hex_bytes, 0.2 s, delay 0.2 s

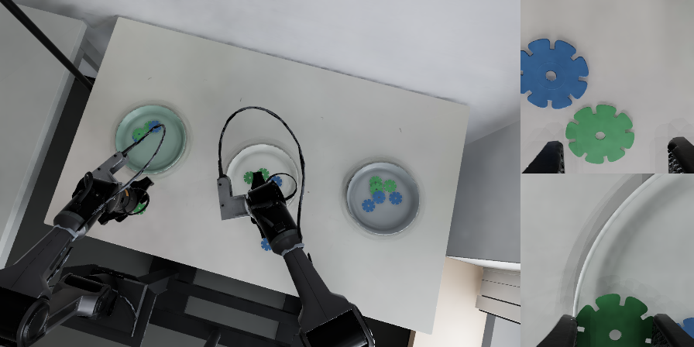R -5 926 71, 0 100 0, -14 0 99, 31. L -314 947 81, 0 100 -1, 75 1 66, 42. Camera 986, -1 99 16, 100 1 0

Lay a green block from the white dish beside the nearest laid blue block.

85A71681C80A7FE7FEBC29AE91D7D57F6809A9A8B3
